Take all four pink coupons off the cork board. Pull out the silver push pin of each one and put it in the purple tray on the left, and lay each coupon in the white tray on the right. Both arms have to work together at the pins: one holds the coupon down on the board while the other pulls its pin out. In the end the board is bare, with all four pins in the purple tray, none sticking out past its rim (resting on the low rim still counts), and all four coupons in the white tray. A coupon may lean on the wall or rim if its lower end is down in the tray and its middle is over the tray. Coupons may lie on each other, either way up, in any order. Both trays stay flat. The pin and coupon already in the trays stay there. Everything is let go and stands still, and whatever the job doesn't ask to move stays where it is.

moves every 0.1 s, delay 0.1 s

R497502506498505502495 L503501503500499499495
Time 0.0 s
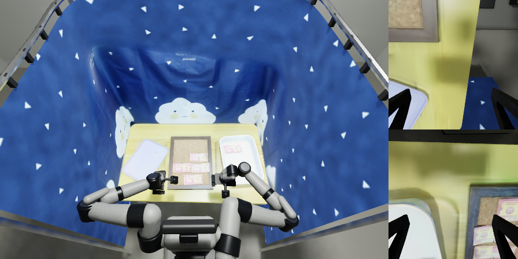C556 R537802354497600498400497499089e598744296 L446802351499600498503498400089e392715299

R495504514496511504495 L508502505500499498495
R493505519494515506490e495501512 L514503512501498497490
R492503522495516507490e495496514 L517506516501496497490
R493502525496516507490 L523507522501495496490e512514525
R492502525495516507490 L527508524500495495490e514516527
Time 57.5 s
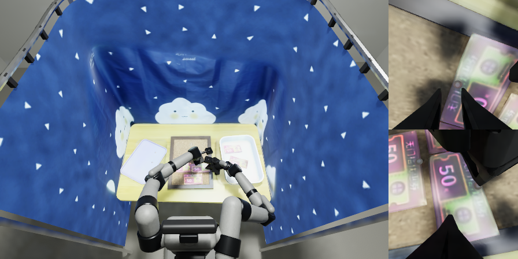C556 R514827391430571511517501599000e582766304 L505827403519598508537500407022e448744339

R497503499 L505502500500501499500
R497503498 L505503500
R498504498 L503502500
R499503499 L502501499
R499503499
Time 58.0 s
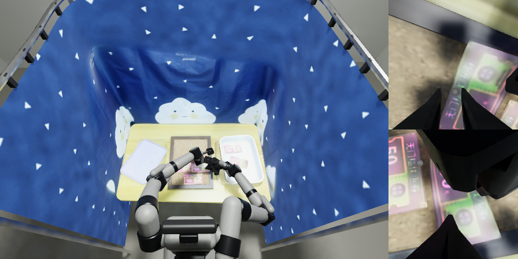C556 R514827390430571511517501599000e582766304 L506828403519598508536500407022e450745339

R500503499
R500503499
R500502499
hold
hold
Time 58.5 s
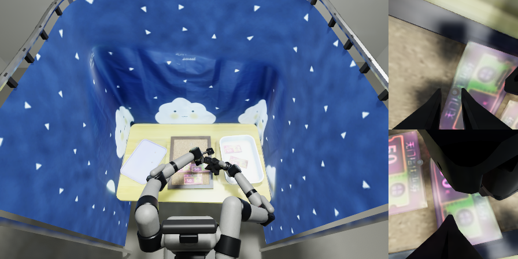C556 R514827390430571511517501599000e581767304 L506828403520598508536500407022e450745339

hold
R499503500 L499502498
R499505499500499501500 L498505497
R499506499 L496506497
R500505499 L498504498
R500503500 L499503499
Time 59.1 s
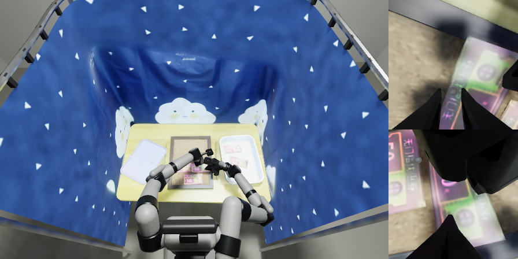C556 R514829390430570511516501599000e581768304 L505830402519598507537499407022e449746339

R500503499 L500504499
R500503499 L500504499
R500502499 L500504500
R500502499 L500503501
R500502499 L500502501
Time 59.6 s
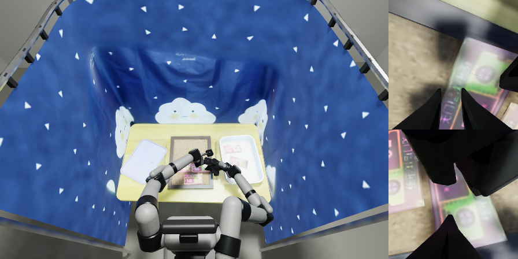C556 R513830390430570511516500599000e580768304 L506831401520598507536499407022e449747339

hold
hold
hold
R500501499 L500501500
R500502500 L499502500
R500502500
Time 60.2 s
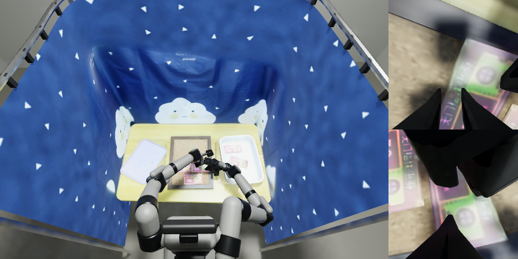C556 R513831390430570511516500599000e580768304 L506832402520598507536500407022e449747339

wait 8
L500500500
L500500500500500500495
L499500500500500501495
L499500500500500501490
L499500501500500500491
